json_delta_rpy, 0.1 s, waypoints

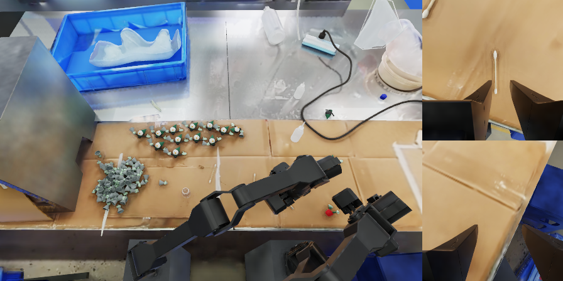R 127 -434 71, 26 -50 -83, -88 -48 1, 54. L 201 -230 50, 4 -9 -99, 52 -85 10, 21. Camera -21 24 833, 48 1 -87, 1 -100 -1

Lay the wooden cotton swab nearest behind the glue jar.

{"right": {"position": {"x": 0.1, "y": 0.4, "z": -0.3}, "rotation": {"roll": -0.2, "pitch": 0.0, "yaw": -0.2}}, "left": {"position": {"x": -1.9, "y": 0.7, "z": -25.8}, "rotation": {"roll": 2.4, "pitch": 1.2, "yaw": 1.3}}}
